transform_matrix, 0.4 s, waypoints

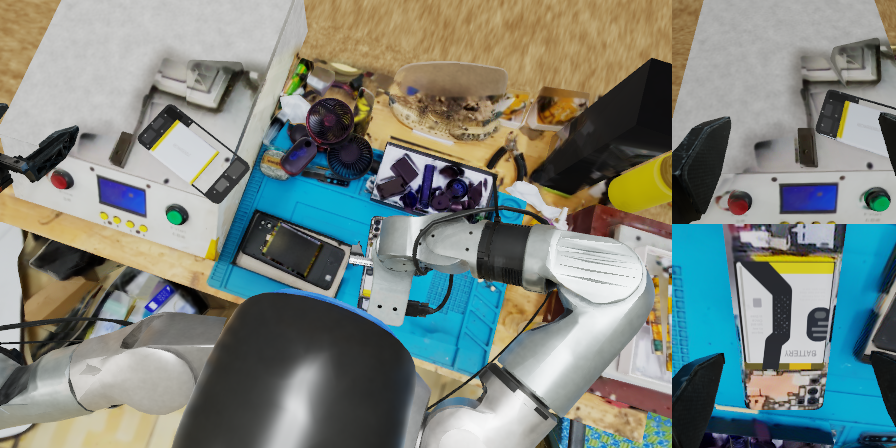R 173 -43 58, -5 0 -100, -16 99 1, 81. L 163 385 268, 85 0 -53, 0 -100 0, 82. Camera 88 7 702, 18 6 -98, 34 -94 0
right matrix: -0.985 -0.164 -0.052 0.173 -0.164 0.986 -0.002 -0.043 0.052 0.007 -0.999 0.058; gripper: 0.081
left matrix: 0.533 0.002 0.846 0.163 0.001 -1.000 0.002 0.385 0.846 0.000 -0.533 0.268; gripper: 0.082

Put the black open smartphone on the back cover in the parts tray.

right matrix: -0.986 -0.160 -0.049 0.172 -0.160 0.987 -0.003 -0.050 0.049 0.005 -0.999 0.016; gripper: 0.082
left matrix: 0.532 0.001 0.847 0.163 0.000 -1.000 0.001 0.385 0.847 -0.001 -0.532 0.268
